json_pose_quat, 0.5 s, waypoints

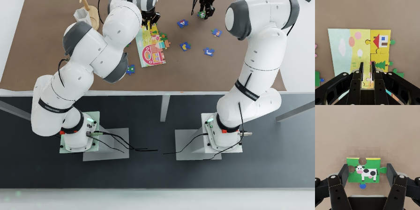R 666 -331 29, 0 0 -100, -94 -34 0, 64. L 554 12 40, 0 1 -100, 22 -98 -1, 20. Camera -250 -27 913, 33 -1 -94, 0 -100 1
{"right": {"position": [0.666, -0.331, 0.029], "rotation": [0.000, 0.818, -0.575, 0.001], "gripper": 0.064}, "left": {"position": [0.554, 0.012, 0.040], "rotation": [0.004, -0.994, -0.109, -0.002], "gripper": 0.020}}

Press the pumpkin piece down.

{"right": {"position": [0.667, -0.331, 0.030], "rotation": [0.002, 0.817, -0.577, 0.000], "gripper": 0.056}, "left": {"position": [0.544, 0.019, 0.041], "rotation": [0.001, -0.995, -0.103, 0.000], "gripper": 0.019}}
